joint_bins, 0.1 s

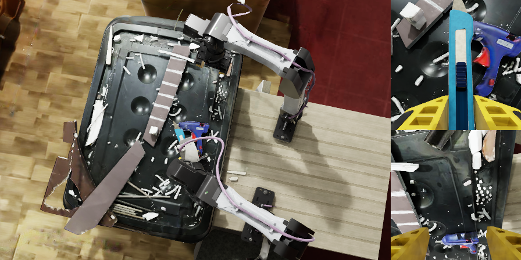R joints -11 105 99 -87 -11 79, 325 -226 130, -1 19 -98, -100 0 1, 55. L joints -12 77 58 -44 18 33, 301 78 101, 35 -40 -85, -76 -65 -1, 23. Camera 264 114 1259, 4 -11 -99, -95 -32 0

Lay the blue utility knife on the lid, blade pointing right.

137 126 128 128 128 136 150 128 134 134 123 132 139 32
